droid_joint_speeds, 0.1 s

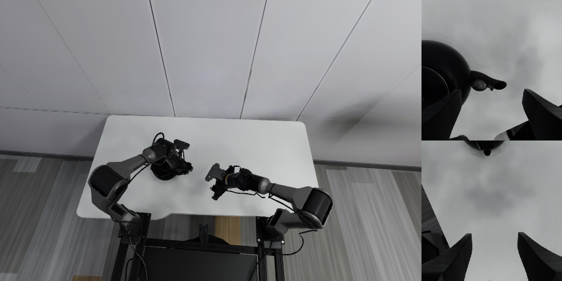R joints 55 78 -37 5 26 -12, 166 -52 141, 22 43 -88, 89 -46 -1, 54. L joints -33 93 -55 -9 51 -5, 240 116 122, 2 -15 -99, -40 -91 13, 75. Camera -158 -24 1092, 50 0 -87, 3 -100 2

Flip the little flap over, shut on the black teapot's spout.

[0.00, 0.00, 0.00, 0.00, 0.00, 0.00, 0.45, 0.01, 0.00, 0.00, 0.01, 0.00, 0.01, 0.25]
